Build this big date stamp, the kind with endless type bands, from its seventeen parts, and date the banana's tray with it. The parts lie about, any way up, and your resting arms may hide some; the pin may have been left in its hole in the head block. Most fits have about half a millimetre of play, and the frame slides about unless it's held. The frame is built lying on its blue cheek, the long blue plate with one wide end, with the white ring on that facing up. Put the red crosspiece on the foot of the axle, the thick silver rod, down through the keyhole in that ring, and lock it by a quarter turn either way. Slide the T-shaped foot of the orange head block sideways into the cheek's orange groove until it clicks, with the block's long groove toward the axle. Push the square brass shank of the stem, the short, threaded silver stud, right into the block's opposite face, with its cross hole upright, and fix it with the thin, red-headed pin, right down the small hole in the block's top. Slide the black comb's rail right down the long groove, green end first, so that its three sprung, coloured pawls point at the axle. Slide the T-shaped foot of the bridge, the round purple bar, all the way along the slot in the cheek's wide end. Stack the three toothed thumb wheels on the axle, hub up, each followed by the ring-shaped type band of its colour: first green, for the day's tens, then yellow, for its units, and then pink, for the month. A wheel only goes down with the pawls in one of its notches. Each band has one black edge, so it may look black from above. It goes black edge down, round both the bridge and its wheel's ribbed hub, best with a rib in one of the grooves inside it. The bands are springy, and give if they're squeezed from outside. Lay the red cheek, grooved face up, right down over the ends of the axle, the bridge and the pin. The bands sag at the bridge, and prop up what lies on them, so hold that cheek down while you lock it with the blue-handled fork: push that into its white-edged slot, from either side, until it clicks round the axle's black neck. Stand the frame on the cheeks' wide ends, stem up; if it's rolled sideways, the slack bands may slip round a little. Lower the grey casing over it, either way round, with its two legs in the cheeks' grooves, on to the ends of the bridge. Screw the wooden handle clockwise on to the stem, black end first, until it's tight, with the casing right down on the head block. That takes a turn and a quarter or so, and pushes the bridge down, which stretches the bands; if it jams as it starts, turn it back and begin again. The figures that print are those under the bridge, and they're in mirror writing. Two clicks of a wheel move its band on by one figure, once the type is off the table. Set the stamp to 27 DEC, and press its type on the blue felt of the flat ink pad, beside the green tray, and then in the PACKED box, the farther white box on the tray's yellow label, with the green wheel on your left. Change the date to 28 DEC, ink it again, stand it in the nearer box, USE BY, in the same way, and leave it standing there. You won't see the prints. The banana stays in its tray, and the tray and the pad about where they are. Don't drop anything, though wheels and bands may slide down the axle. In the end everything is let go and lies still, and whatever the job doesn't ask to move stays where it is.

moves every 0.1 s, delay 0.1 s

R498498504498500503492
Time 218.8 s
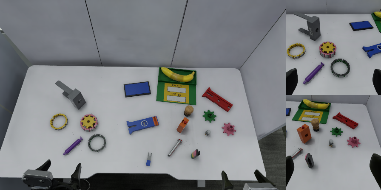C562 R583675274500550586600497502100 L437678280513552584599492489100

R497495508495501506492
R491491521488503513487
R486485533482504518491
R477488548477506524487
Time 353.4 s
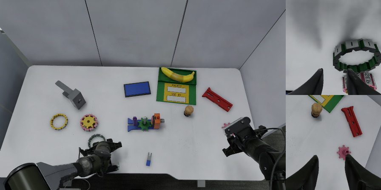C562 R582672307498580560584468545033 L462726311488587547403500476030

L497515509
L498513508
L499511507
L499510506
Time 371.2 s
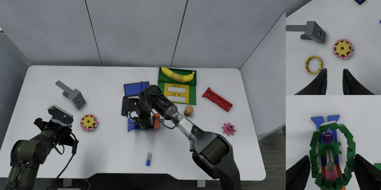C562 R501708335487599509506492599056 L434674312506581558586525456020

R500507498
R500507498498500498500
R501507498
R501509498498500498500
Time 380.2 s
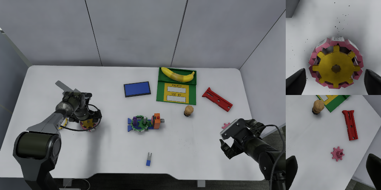C562 R582672307499580560572459556090 L438727333501600500600499496077

L500510502
L500507503
L500504502
L500502502501501500460
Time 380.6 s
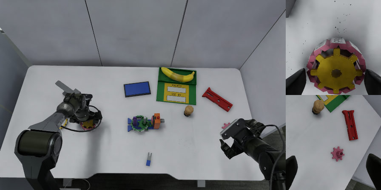C562 R582672307499580560572459556090 L438730333501600500600499496077

L500501502501501500460
L500501502501501500460
L500501502501500500460
L500501502501500500460
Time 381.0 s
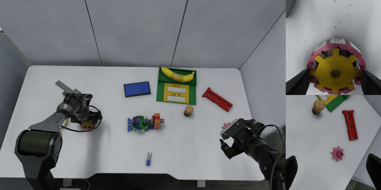C562 R582672307499580560572459556090 L438730333501600500600499496067

L500501502
L500501502
L500501502
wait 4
R494501501499501504495 L500498501
R488501503498501508495 L500495501
R471503505493502518492 L500484501
R456504508488503526494 L499473501501501501490
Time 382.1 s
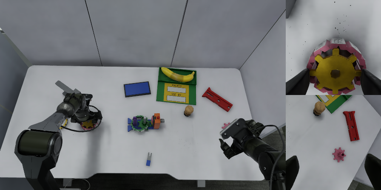C562 R580672307496580560574462555085 L438730333501600501600499496067

R446503508484504532492 L495465503505507503490
R443503507482505533495 L491461504508512506490
R438499506479506536492 L486463508514520510490
R433496505476506537494 L482466509518526514490
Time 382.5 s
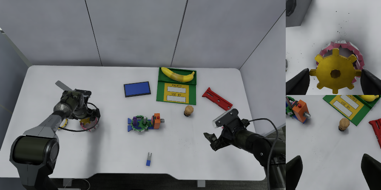C562 R564673311472582550584496554075 L436721335497600508599504488067

R430491505473506538492 L482465512522531516490
R430486504472505538494 L485462516524533517490
R432482504470505537492 L491458518525534518490
R434479504469505537494 L496455519525534519490
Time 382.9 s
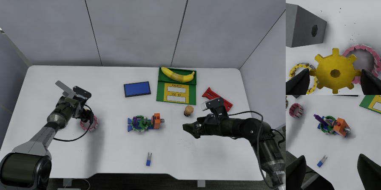C562 R543671314442575531579544542065 L430712340488594533588525459067

R437475504468504536492 L502452518525535519490
R439473505467504535494 L507450517525534519490
R443470507467503534492 L514449514525534519490
R446468508466502533494 L520448511524534519490
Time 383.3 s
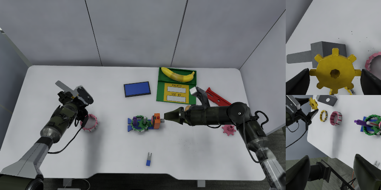C562 R523665317418555516557581515055 L431698347491578562559554441067

R455470509470501529492 L526445508525536521490
R462472510473500526495 L531442506527538523490
R470476509477499522494 L532443503528536525490
R475478508479499520500 L532446501528532525490
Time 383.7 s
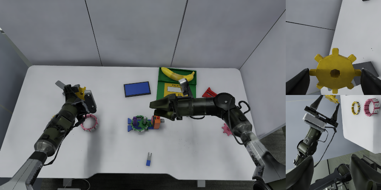C562 R509658321405530506529594484046 L440681350506557582519580443067

R482482505485499515500 L531448498528529525490
R488486503490498511500 L530449495528526525490
R493490501495498507500 L530451493530524525490
R496493499498498504500 L531452491530523524490
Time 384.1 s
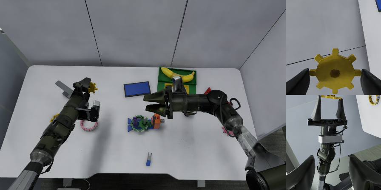C562 R503654324402517504515594469043 L452666350525535590477593471067

R498495498499498503500 L535457487530523524490
R499495498499498503500 L538460483529524524490
R499495498500498503500 L542468478529526524490
R499496498500498502500 L544474474528527524490
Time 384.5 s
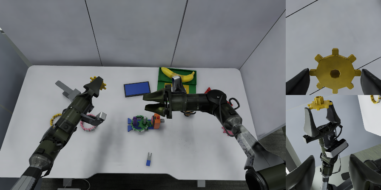C562 R503654324401516504514594468043 L464654346544514589451586510067

R499497499 L546482469527528524490
R499498499 L546487466526529523490
L544494464525528522490
L541500463523528520490
